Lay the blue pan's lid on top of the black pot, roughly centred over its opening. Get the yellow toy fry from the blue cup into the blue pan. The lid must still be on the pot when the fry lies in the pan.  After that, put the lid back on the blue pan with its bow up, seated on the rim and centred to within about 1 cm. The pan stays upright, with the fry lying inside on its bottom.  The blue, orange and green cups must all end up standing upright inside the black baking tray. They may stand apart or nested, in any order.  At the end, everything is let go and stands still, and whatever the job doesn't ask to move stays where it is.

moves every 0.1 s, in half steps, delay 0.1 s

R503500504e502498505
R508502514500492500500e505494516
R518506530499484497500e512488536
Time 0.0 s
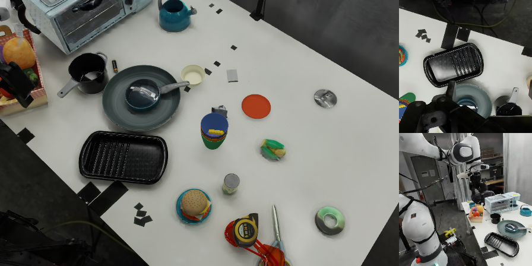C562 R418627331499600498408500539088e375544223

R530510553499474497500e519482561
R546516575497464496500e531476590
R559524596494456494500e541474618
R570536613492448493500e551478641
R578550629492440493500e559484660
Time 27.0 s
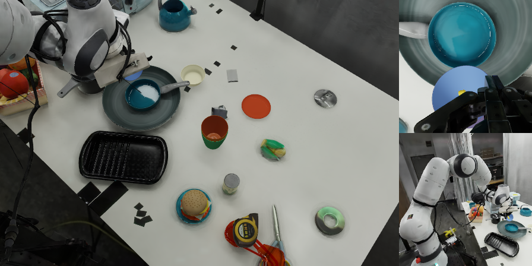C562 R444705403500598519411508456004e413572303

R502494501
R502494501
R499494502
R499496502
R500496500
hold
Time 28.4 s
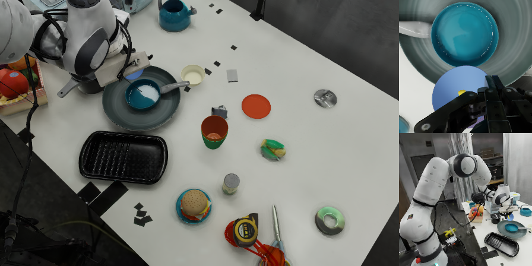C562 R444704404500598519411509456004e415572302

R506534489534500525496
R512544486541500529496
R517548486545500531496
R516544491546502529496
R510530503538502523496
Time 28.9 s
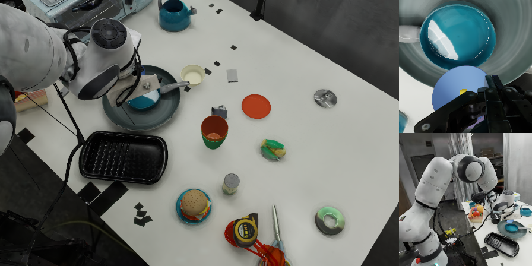C562 R446711400483591538410502456004e430577294

R508520511537504520496
R502510517537504520496
R500506521537504520496
R507502517539504524496
R513500514541506525496
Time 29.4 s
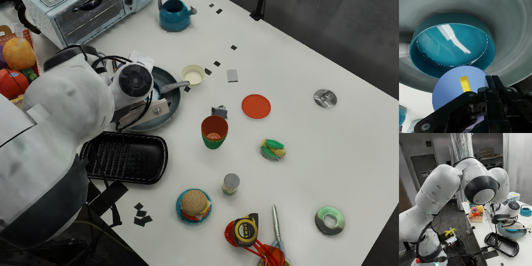C562 R445716398471580553411497455004e449590282

R516494516539506521496
R520490518536506517496
R520484522532506513496
R518478526525506509496
R519476528519506503496
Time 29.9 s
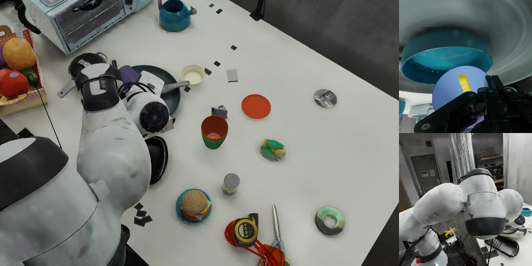C562 R445719396462567563411493455004e460603270

R520474529513506500496
R521472528513506498496
R525472525511506497496
R522478519510506499496
R516490509504504500496
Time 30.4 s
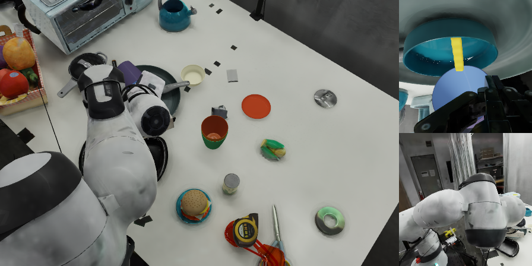C562 R446716399464564567410496456004e461607267

R508498502
hold
hold
hold
hold
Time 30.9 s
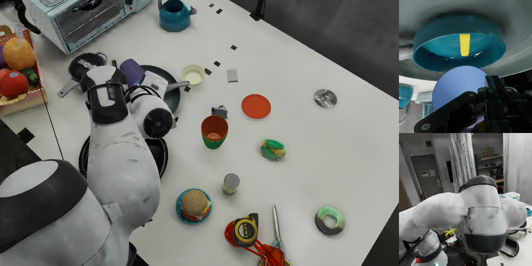C562 R448716399464563569410496457004e462609266

hold
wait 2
R499494493487498491496
R498486487476496482496
R500480479463494471496
R500472470454492463496
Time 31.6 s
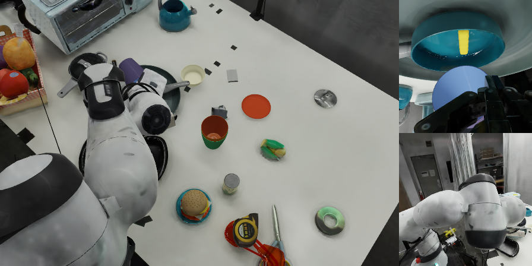C562 R447716400465567565410496456004e457602271

R501462457450492459496
R503452445448492458496
R500446425448494458496
R500444409450496459496
R496444395450496459496
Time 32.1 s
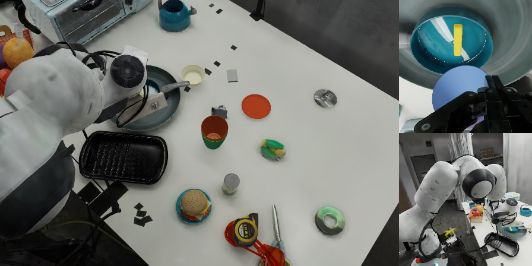C562 R444712395481589542413504451004e437579287

R493444387451496460496
R489448382453496461496
R487450381455498462496
R483456381455498462496
R480458382458498461496
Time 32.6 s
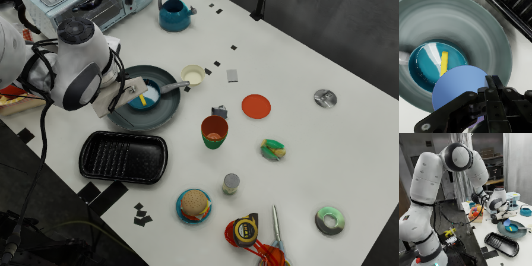C562 R441705379504599514418511444004e411562293

R479462384458498461496
R478466386459498462496
R481470389459498462496
R483474393459498462496
R483478397462498461496
